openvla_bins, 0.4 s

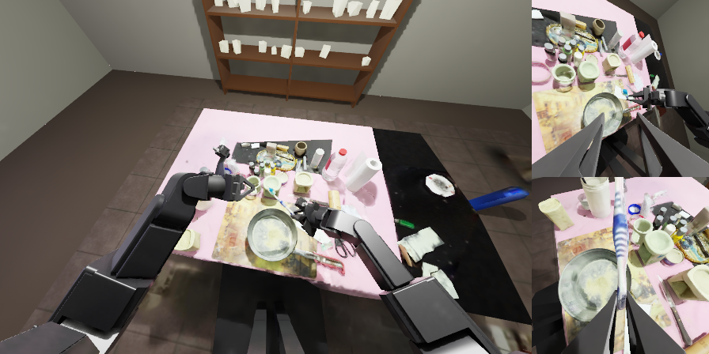R 108 146 602, -62 4 79, 51 -74 44, 12. L -58 30 471, 68 7 73, 73 4 -68, 45. Base. Camera 776, 0 -50 -87

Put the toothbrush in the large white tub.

114 117 122 135 119 132 0 156 132 147 119 144 130 115 128 128 128
